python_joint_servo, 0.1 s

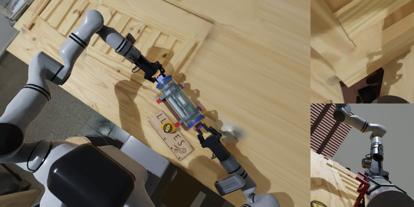R joints 15 99 -73 -27 -62 -105 21, 316 -184 109, 36 93 0, 78 -30 55, 27. L joints -51 -92 89 46 87 87 115, 411 73 115, 2 -77 -64, 85 -33 42, 32. Camera 228 -95 763, 11 19 -97, 54 -84 -10
right.servo_j([0.267, 1.734, -1.282, -0.466, -1.090, -1.835, 0.363])
right.gripper.move(0.027)
left.servo_j([-0.885, -1.601, 1.558, 0.800, 1.512, 1.524, 2.000])
left.gripper.move(0.032)

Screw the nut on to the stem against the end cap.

right.servo_j([0.267, 1.734, -1.280, -0.467, -1.091, -1.835, 0.361])
right.gripper.move(0.000)
left.servo_j([-0.870, -1.602, 1.558, 0.829, 1.514, 1.518, 1.981])
left.gripper.move(0.044)
